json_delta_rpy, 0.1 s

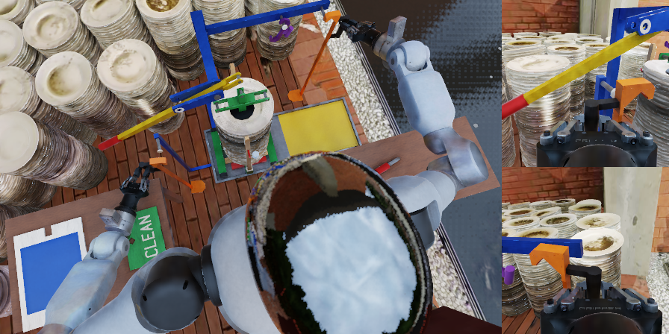R 667 -471 624, 88 23 -41, 22 -97 -8, 21. L 375 347 533, 85 -41 -33, -42 -91 4, 21. Camera 50 58 1474, 22 -6 -97, -28 -96 0

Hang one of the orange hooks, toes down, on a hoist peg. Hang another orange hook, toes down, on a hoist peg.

{"right": {"position": {"x": 0.0, "y": -0.2, "z": -0.4}, "grip": 0.00}, "left": {"position": {"x": 1.8, "y": 1.3, "z": -0.4}, "rotation": {"roll": -0.5, "pitch": 0.1, "yaw": 1.5}, "grip": 0.00}}
